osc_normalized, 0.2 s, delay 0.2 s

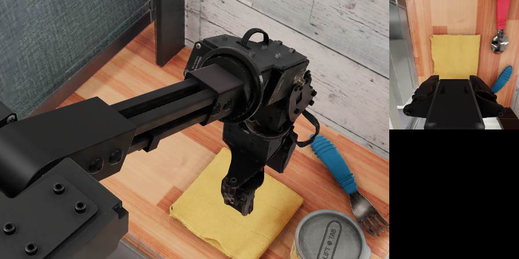R 283 -15 83, -4 0 -100, 100 3 -4, 49. Camera 14 -155 601, 44 36 -82, 63 -78 0

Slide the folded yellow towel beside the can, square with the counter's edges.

[0.000, -0.003, -0.004, 0.000, 0.000, 0.000, -1.00]
